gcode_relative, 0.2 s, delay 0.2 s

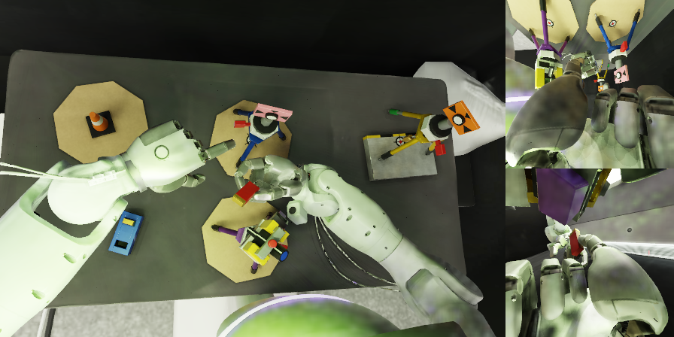R 371 44 240, -44 70 56, -62 -69 37, 22, tips -49 -75 197, -47 -105 196, -29 -73 101, -9 -77 96, 11 -85 87. L 436 114 248, 17 -52 -84, 59 -62 51, 67, tips -54 58 199, -53 137 198, -23 80 98, -2 81 92, 15 86 84. Camera 324 163 857, 14 -20 -97, -11 -98 19

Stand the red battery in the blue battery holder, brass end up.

T1 G91 G1 X0.0 Y0.0 Z0.0 A0.0 B0.0 C0.0 S8.8
T2 G91 G1 X-26.6 Y-6.8 Z9.8 A-9.5 B-0.9 C2.7 S68.6
